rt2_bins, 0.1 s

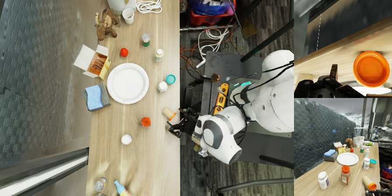R 364 165 28, 60 -37 -71, 54 84 2, 81. Camera 473 254 932, 4 -17 -99, -98 -18 -1

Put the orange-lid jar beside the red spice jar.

0 128 128 128 128 128 128 6
